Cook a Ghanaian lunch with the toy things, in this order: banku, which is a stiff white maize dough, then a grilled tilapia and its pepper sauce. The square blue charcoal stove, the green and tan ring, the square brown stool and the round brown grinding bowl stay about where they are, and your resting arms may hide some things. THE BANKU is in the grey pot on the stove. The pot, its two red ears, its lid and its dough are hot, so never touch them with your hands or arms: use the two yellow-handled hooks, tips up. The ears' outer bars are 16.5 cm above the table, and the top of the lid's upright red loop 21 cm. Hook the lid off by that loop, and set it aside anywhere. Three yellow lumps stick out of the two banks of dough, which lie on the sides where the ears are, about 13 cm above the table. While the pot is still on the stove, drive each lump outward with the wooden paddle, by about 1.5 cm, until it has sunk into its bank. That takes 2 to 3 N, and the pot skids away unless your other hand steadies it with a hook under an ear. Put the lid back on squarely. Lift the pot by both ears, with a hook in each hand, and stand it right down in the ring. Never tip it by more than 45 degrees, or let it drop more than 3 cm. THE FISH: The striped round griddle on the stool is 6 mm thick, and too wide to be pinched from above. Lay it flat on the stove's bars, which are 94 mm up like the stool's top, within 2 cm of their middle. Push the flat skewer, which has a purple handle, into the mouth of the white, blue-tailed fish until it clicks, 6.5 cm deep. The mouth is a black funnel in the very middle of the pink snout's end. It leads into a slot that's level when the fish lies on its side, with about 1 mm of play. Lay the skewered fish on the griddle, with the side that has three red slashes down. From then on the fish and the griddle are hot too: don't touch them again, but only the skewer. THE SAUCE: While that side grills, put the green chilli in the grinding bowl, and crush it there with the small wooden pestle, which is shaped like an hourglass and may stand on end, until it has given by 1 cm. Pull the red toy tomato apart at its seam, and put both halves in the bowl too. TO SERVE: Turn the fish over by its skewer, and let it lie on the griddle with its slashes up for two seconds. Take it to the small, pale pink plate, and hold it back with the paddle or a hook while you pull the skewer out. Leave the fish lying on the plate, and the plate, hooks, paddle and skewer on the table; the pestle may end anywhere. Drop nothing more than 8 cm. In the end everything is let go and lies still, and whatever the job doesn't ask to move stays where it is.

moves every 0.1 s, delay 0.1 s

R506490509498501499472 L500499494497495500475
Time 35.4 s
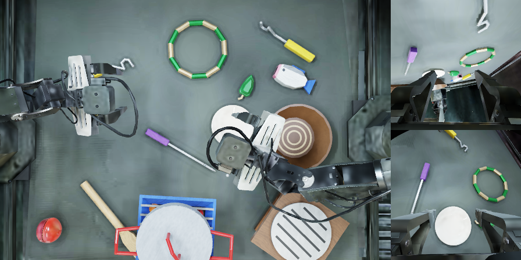C589 R519680256447573542465526410064 L465685276566573519495480598065

R513479517496503498472 L500499488494491501475
R515472524495505499484 L501497484495491501486
R520481529493507497500 L501497486496492501500
R524490530492506496500 L503495488496492500500
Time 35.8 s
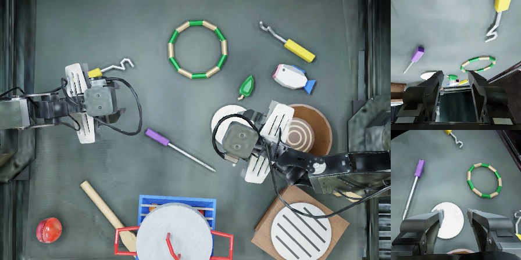C589 R524676261452578539464523410037 L463687271560577520481489598040

R526495532492506496500 L503495488495491500500
R520499524494505497500 L503494491497493500500
R521500524493505496500 L503495490496492500500
R524501527492505495500 L503497488495490501500
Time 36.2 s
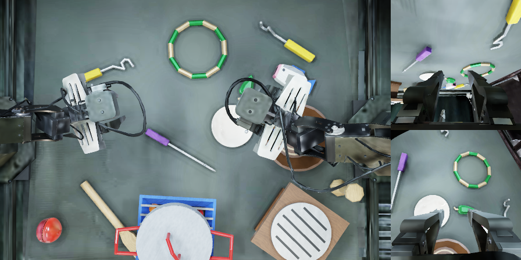C589 R531675270457583536461519410037 L462688267557579522472494596040

R527500532491507495500 L502499486493489502500
R529504533491507495500 L502499485493489502500
R528506531491506495500 L502499485493488501500
R525507529492506496500 L502498485493488500500
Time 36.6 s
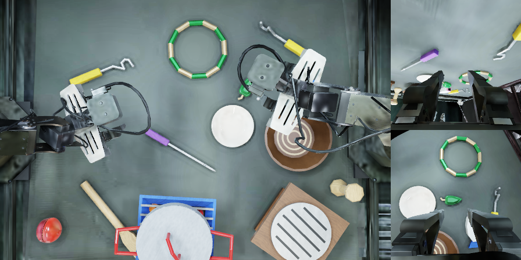C589 R540677280466589529458513410037 L461689262551583522458501591040

R524512528492506496500 L502497485493488501500
R524517527492506495500 L502497485493488501500
R524519526492506494500 L502497485493489501500
R523521526492506495500 L502498485492488501500
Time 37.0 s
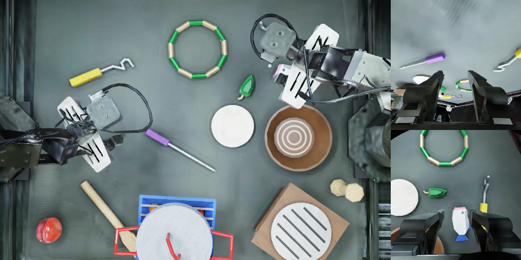C589 R550682291474594522453508412037 L460690256545587522443509582040

R522524526492505496500 L502498484492487501500
R520523524493505497500 L501498485493488501500
R519525523494505497500 L502497484493488500500
R518528522494504497500 L502497484492488500500
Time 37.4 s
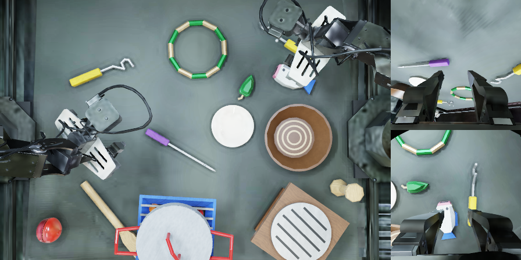C589 R557690299480597516449504414037 L459691251539590520431515570040

R518529521494504497500 L502498484492489501500
R515533518495504497500 L501499482491486502500
R513537514496503498500 L501499479490484502500
R507527508498502499500 L501498484493489501500
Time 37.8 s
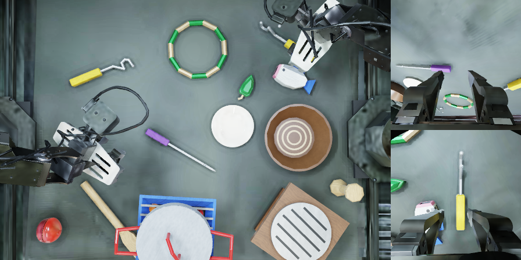C589 R561700305485598511447501415037 L458692245534592517420519558040

R505513505 L502498484493488501500
R502503503 L501499480491485501500
R500499502 L500500477489483502500
R498497503500500501500 L499500475488482502500
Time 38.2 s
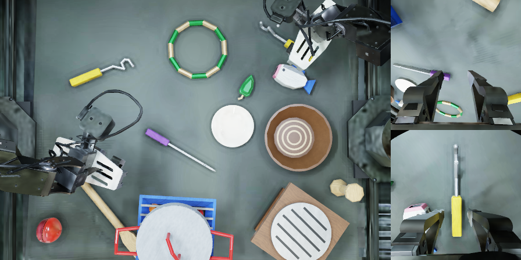C589 R562705306486598510446501416037 L457694238528595512410522538040

R498496503 L500500476488482502500
R498497503 L500500475488482502500
R498497503 L501500475488482502500
R498497504 L501500474488482502500
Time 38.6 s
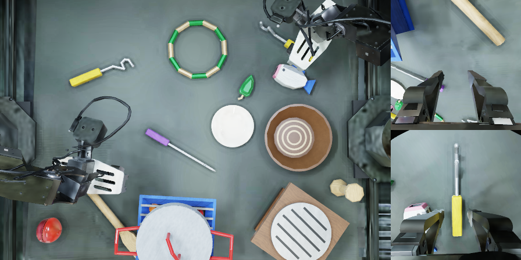C589 R563705305486599510446500416037 L455695229523597503403522512040

R498497504 L501500474488482502500
R498497503 L500499474487482501500
R498497504 L500499475487481502500
R498497503 L499500475488481502500
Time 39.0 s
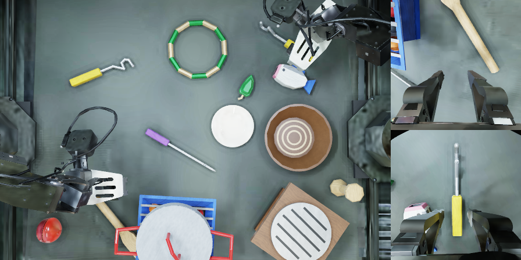C589 R563705305486599510446500416037 L455696220520598494403519486040

R498497504 L497503475488482503500
R498497504 L494505476488482504500
R498497504 L492506478488482504500
R498497504 L492506478489482504500
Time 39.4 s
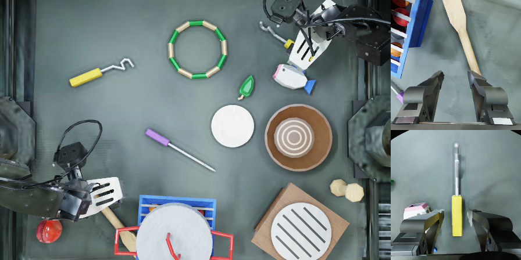C589 R563705305486599510446500416037 L454698212519597484409512461040

R498497504 L492506477489481504500
R499497504 L494504478489483503500
R498497504 L496503485492488502500
R498497504 L499506490495493502500
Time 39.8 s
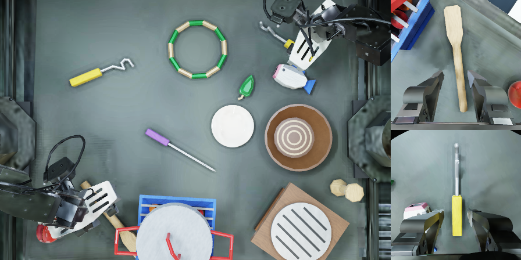C589 R563705305486599510446500416037 L452699205520595477417504444040

R498496504 L500508493497495501500
R499497504 L500509494498496501500
R499497503 L499508495498497501500
R498497504 L500507495498497501500
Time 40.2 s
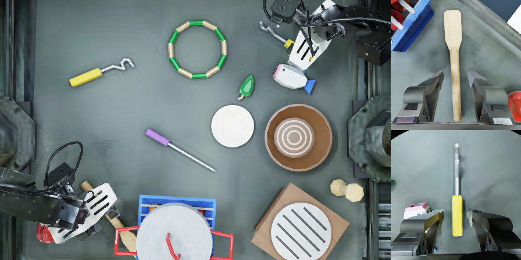C589 R562705305486598509446500416037 L452702202521594474420501440040

R498497504 L499507497
R498497504 L499504497
R499497503 L499501499
R499497503 L500498500
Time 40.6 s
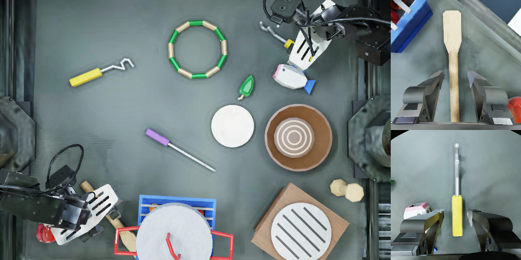C589 R562705305486598509446500416037 L453704201521594473421500438040

R498497504 L502496499499499500500
R498497504 L502496500
R498497504 L502496499
R498497504 L503495499
R498497504 L503495499
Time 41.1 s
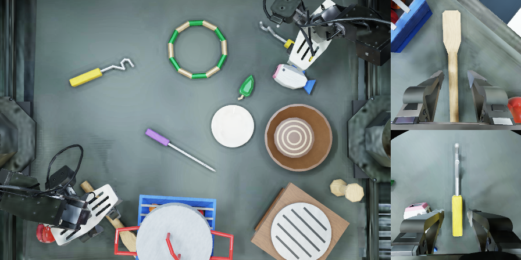C589 R562705306485598510446500416037 L452704201520594473422499438040

R498497504 L503495499
R498497504 L503496500
R499498503 L503496499
R500498502 L503496499
L503496500
L503496500
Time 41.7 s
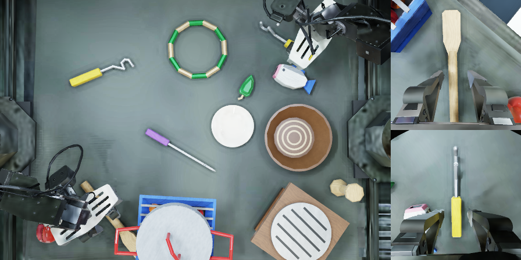C589 R562704306485598510446500416037 L452704201520594473422499438040

L503496500
L503496500
L503496499
R501507501 L506501496
R502515501 L508506493499499498500
R502520501 L511510491
R503522498 L511512489499499498500
R503516496 L509506491
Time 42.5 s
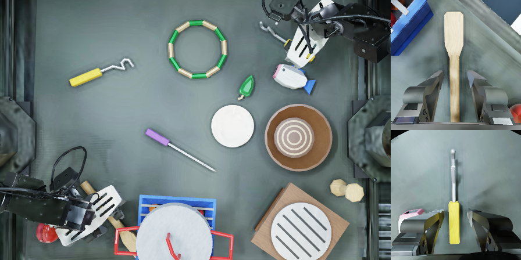C589 R561708308483598511446501416037 L455708200521594473423500437040

R504510495 L505501494
R502505495 L501500498500499500500
R501504495 L498501501
R501503496499499499463 L498501501500500500460
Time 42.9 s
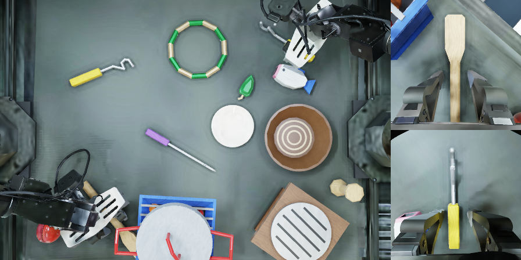C589 R561709308484598511446501416037 L456709199522594473423500436040

R501503496499500499463 L498500501500500500460
R500503497499500499478 L498500501500500501474
R500503496499499499484 L498500501500500501484
R500503497499500500484 L498500500500500500484
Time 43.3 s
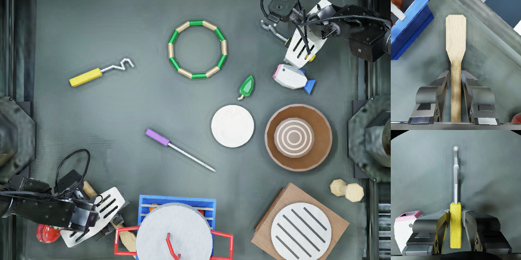C589 R561709308484598511446500416017 L456709199522594473423500436017

R500503497499500500484 L499500500500500500484
R501502497 L498500500
R501503497 L498500501
R501503497 L498500500
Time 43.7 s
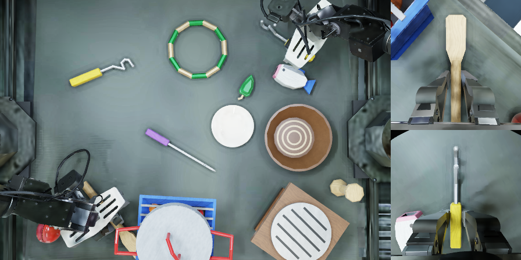C589 R561709308484598511446500416017 L456709199522594473423500436017

R501503497 L498500500
R501503497 L497500500
R501503497 L498500501
R499488496500498499490 L492494509
R497473494500497500490 L485488518
R494461494501497501490 L482483524
R494468495501497501490 L487484520
R492469490501495500490 L487484519
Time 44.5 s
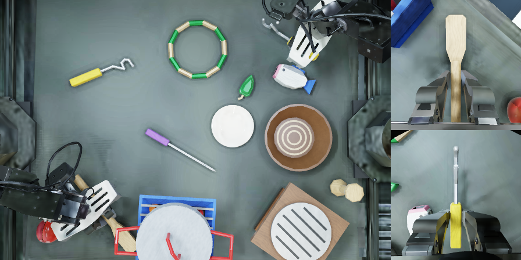C589 R560700306483598510448500414017 L451705204522594473423499436017

R490467484501493500490 L484482521501501499490
R488462481501491500490 L483480523502502498490
R490473486500494500490 L488485517
R490474485500493500490 L494490508502505497490
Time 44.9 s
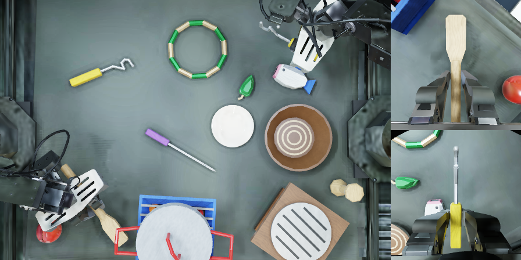C589 R557689301483598509456500410017 L446699210523594474422502438017

R489471482500492500490 L497491503504510496490
R487466478500490500490 L499490500505512495490
R489474483501492501490 L499493499504509496490
R490475483501491500490 L502491497504510495490
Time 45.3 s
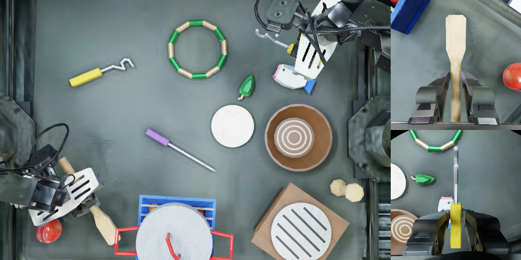C589 R554679296482598507464500407017 L444697212523594476415507447017

R488473480500490500490 L503489498505512494490
R485469476500488500490 L505487497505513493490
R484470472500487500490 L505487498505514492490
R483471471500486501490 L504487498506515492490
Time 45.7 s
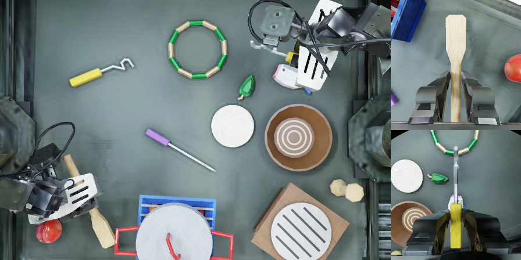C589 R551671290481598505474500403017 L445695212525594478410515459017

R484475474501487501490 L504488498506513493490
R482479471500486500490 L503488499507514493490
R481483468500484499490 L504486499507515492490
R483488472500486499490 L504488499506513493490
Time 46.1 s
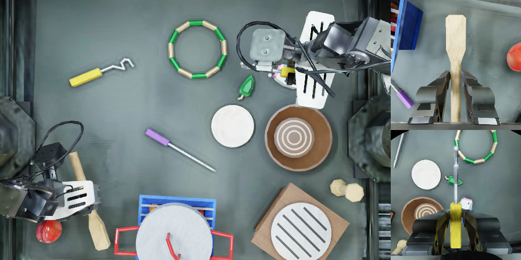C589 R545662280480598502490500401017 L445692212529594481406524476017

R482492470500486499490 L505487499506513493490
R480493468500485499490 L506486499507514492490
R482494470500486499490 L505487499507512493490
R481497468500485499490 L505486499507512492490
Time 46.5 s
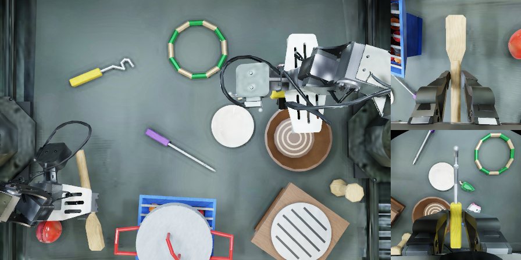C589 R539659270481598499507500400017 L446689213532593484405532493017

R480500466500483499490 L505485499507514492490
R481501467500484500490 L506485498506513492490
R481501465499484500490 L507485499507512492490
R480501464500483499490 L507484499508513491490
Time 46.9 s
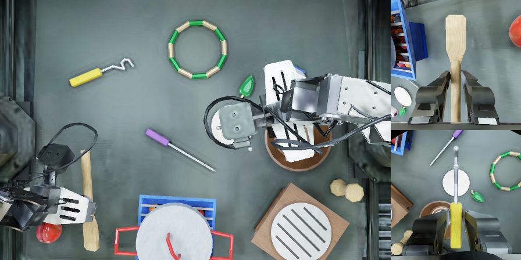C589 R533658259482598496526500403017 L446686213537592487408538510017

R481501467500485500490 L507484499507513492490
R481501465500484500490 L506483499508513492490
R480502464499483500490 L507482500508513491490
R481501466500485499490 L506483499507512491490
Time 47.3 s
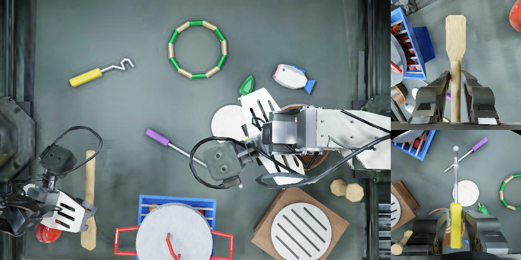C589 R527658248483598492544501410017 L447683214542590490414543528017

R481501465500485499490 L507482499508512491490
R480501464500483500490 L508481498509513491490
R483501466500484500490 L507482498508512491490
R483507466499485500490 L507481499508511491490
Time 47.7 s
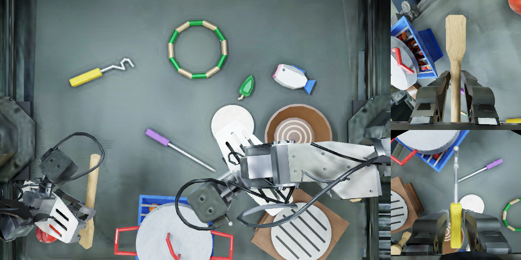C589 R520658237485598489560500420017 L449679214548587492423546544017

R481514466499486501490 L508479499509512490490
R483515470500487501490 L507480499508511491490
R483519472500492501490 L508477499509512490490
R482523474499495500490 L508475499511514489490
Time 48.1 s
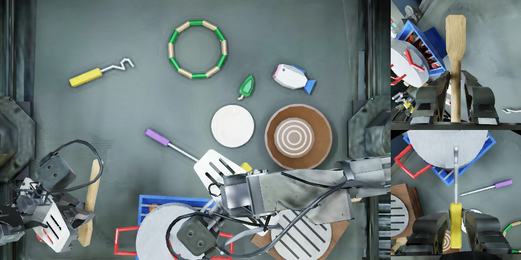C589 R513664226487598487572500431017 L450673215555583494435547560017

R486518481 L507479498508511491490
R493509488 L507478499509511490490
R497501493 L509473499511512488490
R500499496 L509468498513515486490
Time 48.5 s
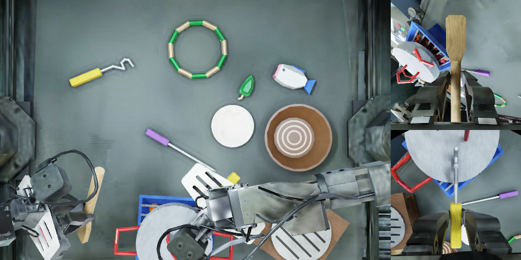C589 R510669222488598486574500433017 L452667215563578496450544574017

R502499497500500500490 L509466499513515485490
R502499498 L509465499513514485490
R502499497 L508463499514513484490
R501499497 L508462499514513484490
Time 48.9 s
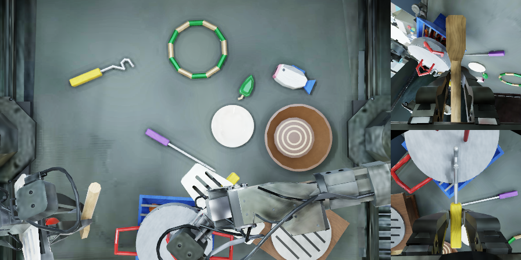C589 R510669222488598486574500433017 L454658215573568496470537588017

R502499497 L507461498514513484490
R502499497 L507459499514511483490
R501499497 L506457499514511483490
R501499497 L505457499515510482490
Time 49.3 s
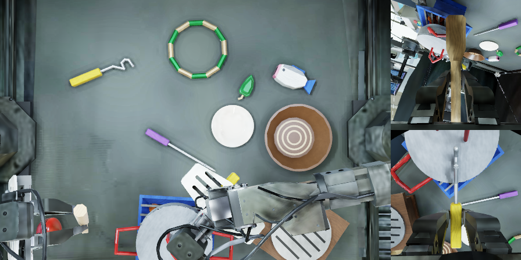C589 R510669222488598486574500433017 L456647215583555496489523597017

R501499497 L504459500513508484490
R502499498 L502467499509506487490
R502499497 L502471500507505489490
R501499498 L502473500506504490490
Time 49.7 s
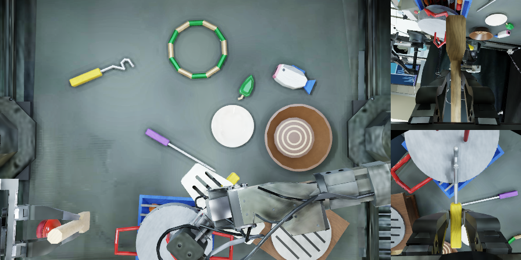C589 R510669222488598486574500433017 L456637216590544495500511599017

R501499497 L502476500506504491490
R502499497 L502479499505503492490
R502499497 L502480499504502493490
R502499497 L501482498504502494490
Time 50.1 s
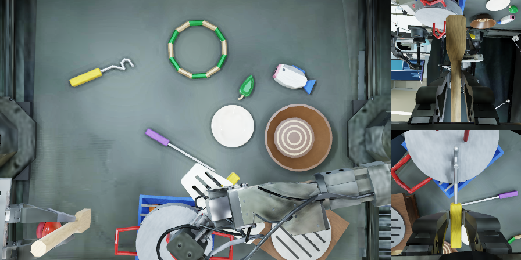C589 R510669222488598486574500433017 L456633216592538494504505600017

R501499497 L501485498502502495490
R502499498 L502488499501501497490
R501499497 L502494498
R501499497 L503498498501500499490
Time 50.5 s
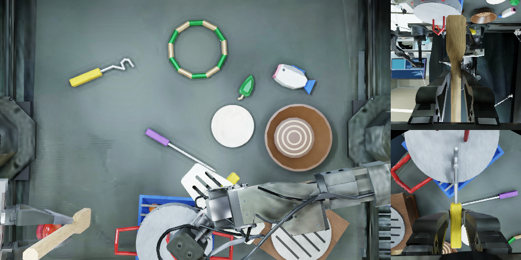C589 R510669222488598486574500433017 L456630216593536494506501600017

R502499497 L503499498
R502499498 L503500498
R502499498 L503499499
R501499497 L502499499
